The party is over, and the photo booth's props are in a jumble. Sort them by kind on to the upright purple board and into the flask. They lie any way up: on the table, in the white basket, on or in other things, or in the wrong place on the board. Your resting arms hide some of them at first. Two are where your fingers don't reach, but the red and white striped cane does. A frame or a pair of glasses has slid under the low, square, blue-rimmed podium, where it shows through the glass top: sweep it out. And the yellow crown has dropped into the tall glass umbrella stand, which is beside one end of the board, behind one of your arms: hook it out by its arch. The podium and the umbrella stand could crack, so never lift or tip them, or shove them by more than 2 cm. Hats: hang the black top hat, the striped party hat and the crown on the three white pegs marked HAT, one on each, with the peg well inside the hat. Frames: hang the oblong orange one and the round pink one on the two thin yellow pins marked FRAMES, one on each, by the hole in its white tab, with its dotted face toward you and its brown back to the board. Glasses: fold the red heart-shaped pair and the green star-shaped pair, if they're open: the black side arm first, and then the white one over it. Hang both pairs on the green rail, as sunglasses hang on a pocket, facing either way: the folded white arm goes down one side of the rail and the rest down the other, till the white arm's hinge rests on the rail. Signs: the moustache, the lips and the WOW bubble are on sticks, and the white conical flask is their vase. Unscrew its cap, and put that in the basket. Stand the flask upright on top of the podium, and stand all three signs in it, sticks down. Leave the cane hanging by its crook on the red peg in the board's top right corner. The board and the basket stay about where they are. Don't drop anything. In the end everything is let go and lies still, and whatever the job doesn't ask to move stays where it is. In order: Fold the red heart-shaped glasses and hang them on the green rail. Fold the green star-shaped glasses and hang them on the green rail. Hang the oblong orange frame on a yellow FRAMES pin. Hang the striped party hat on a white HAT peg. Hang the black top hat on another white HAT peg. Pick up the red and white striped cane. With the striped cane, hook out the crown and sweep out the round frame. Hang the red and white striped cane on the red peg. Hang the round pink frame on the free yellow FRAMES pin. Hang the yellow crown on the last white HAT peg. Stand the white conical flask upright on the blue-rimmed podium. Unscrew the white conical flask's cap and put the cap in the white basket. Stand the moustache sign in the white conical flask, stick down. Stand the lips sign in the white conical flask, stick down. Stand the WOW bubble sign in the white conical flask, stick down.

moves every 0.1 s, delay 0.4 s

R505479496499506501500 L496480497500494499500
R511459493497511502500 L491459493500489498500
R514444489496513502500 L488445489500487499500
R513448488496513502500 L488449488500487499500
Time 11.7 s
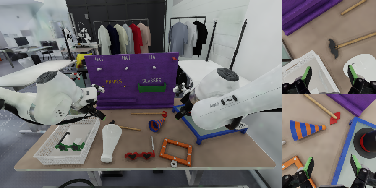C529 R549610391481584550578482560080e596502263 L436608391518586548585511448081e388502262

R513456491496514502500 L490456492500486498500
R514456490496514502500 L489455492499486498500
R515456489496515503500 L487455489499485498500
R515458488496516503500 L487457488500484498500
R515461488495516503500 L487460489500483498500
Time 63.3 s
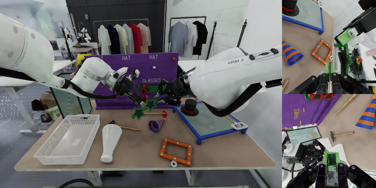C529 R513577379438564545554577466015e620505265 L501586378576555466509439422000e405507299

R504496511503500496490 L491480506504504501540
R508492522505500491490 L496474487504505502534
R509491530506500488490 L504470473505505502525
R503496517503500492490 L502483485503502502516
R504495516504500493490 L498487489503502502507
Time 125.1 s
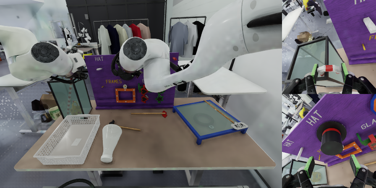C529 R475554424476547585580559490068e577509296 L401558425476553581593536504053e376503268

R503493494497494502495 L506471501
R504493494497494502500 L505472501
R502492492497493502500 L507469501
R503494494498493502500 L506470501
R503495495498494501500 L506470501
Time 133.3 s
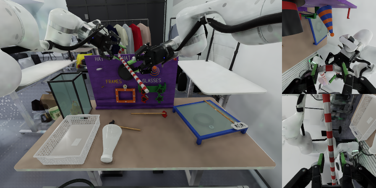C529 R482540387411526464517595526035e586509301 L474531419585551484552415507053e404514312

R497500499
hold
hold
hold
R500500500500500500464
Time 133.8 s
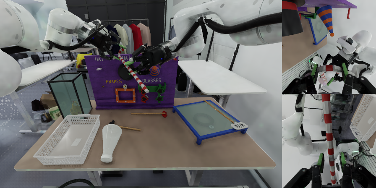C529 R480541386410526464517595526035e585509301 L474531419585551484552415507053e404514312

R500500500500500500464
R500500500500500500467
R500500500500500500476
R499500500500500500486
R499500500500500500488
R500500500500500500488
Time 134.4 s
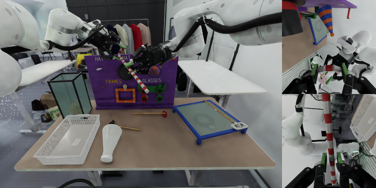C529 R480541386410526464517595526014e585509301 L474531419585551484552415507053e404514312

R500500500500500500488
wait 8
L500500500500500500521
L500500500500500500521
L500500500500500500521
L499500500500500500514
L499500500500500500505
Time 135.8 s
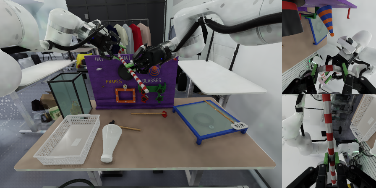C529 R480541386410526464517595526012e585509301 L474531419585551484552415507053e404514312

hold
hold
hold
hold
hold
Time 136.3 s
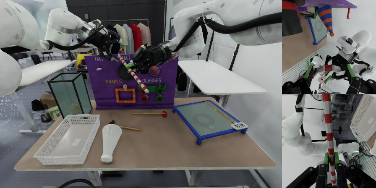C529 R480541386410526464517595526012e585509301 L474531419585551484552415507074e403513312

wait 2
L486492502
L473484505
L471483497502497501462
L483490486503494501462
L500498471505491501465
L503504465507489500475
L505507465507489500484
L506507465507489501494
L504506467507488502500
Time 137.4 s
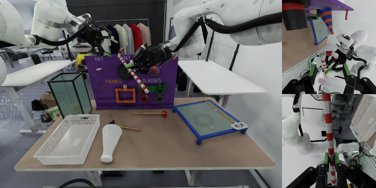C529 R480541386410526464517595526012e585509301 L465525414585552492553415508051e396509302

L505505467507488501500
L505507466507489501500
L505508467507489501500
L506506468507489501500
L507507468507488501500
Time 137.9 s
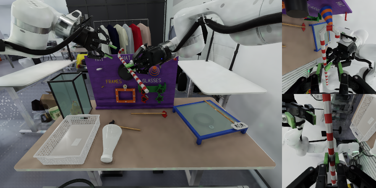C529 R480541386410526464517595526012e585509301 L468526396584552516552415507036e380503272

L509509469507488501500
L511510470507488501500
L512510471506489501500
L514510472506488501500
L515510472507488501500
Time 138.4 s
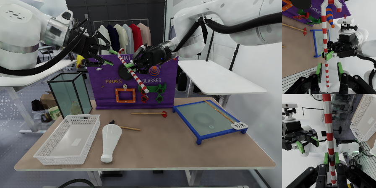C529 R480541386410526464517595526012e585509301 L472529380578550538552415507036e371507250

L514512471508488501500
L513511471507489501500
L513509474506489501500
L508506484504493501500
L506505488503494500500
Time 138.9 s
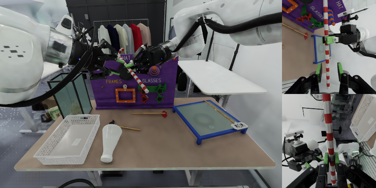C529 R480541386410526464517595526012e585509301 L479535365567545558552415507036e373513234

L506504488503495500500
L508505486504494500500
L504503489503495500500
L504502492502497500500
L503502493502497500500
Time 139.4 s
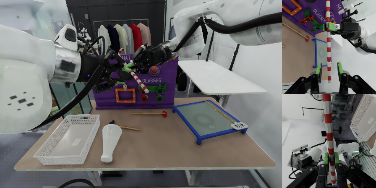C529 R480541386410526464517595526012e585509301 L485538355559541570551414507036e379520222

L503502494502497500500
L503502494502497500500
L503502494501498500500
L502502495501498500500
L501501497
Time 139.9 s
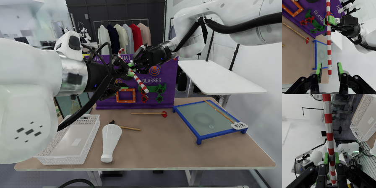C529 R480541386410526464517595526012e585509301 L487540351554538575551414507036e384525215

Le505505495
Le504503497
hold
hold
hold
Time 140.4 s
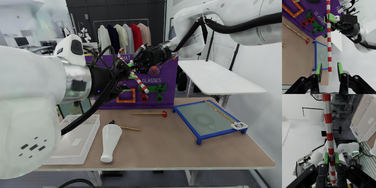C529 R480541386410526464517595526012e585509301 L488541349552537577551414507036e387529211

hold
L507503507500499502500
L512506514
L511505514
L509503513500500501500
L508504508
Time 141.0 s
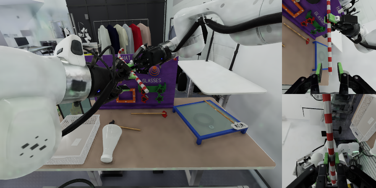C529 R480541386410526464517595526012e585509301 L488541349552538577552415507036e389528212

L507503508
L505503509
L505503506
L505503506
L503501505
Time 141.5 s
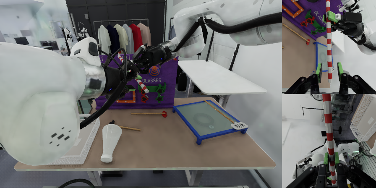C529 R480541386410526464517595526012e585509301 L493543355551539577553416508036e394523217

L502501504
L503502504
L505503506
L505502507
L503501504
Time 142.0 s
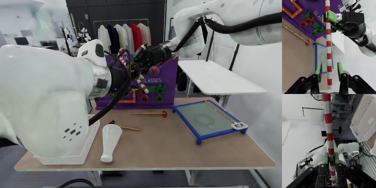C529 R480541386410526464517595526012e585509301 L494545358551539577554416508036e396520221

hold
hold
hold
L500500500500499500464
L500500500500499500464
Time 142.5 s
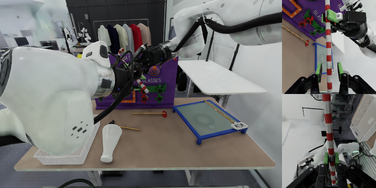C529 R480541386410526464517595526012e585509301 L496546360551539577553416508036e398518223

L499500500500500500467
L500500500500500500477
L500500500500500500486
L500500500500500500488
L500500500500500500488
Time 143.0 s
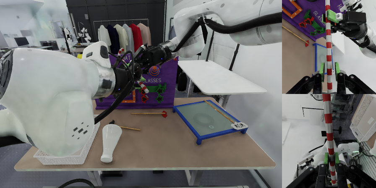C529 R480541386410526464517595526012e585509301 L496545360550539577553416508013e398518222

L500500500500500500488
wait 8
R500500500500500500524
R500500500500500500524
R500500500500500500523
R500500501500500500515
R500500501500500500506
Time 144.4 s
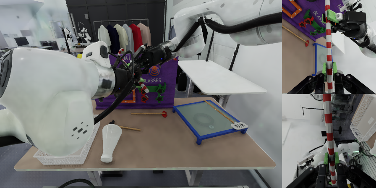C529 R480541386410525464517595526012e585509301 L496546360550539577554416508012e398518223

hold
hold
hold
hold
hold
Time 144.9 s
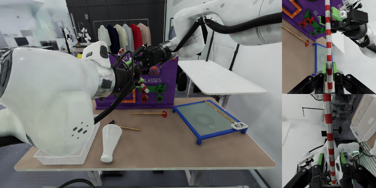C529 R480541386410525464517595526035e586509301 L496546360550539577554416508012e398518223

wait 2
R514496505
R527492510
R537492510500501498510
R536496506500501497510
R529499502501501496508
R530504498502503493500 L499512498500505504490
R532510493503505490500 L498524496500509509490
R525509490502505491500 L498524496500509508490
R525509491502505491500 L498520496501508508490
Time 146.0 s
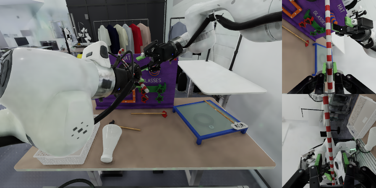C529 R496538391411529465520594526045e589508299 L496546360550539577554416508012e397517224

R528513494503506490500 L499523495501510510490
R526510494502505491500 L498523496499509508490
R526508491502505491500 L498522497499509507490
R528512493503505490500 L499524496501510509490
R526511494503505492500 L499522496500508508490
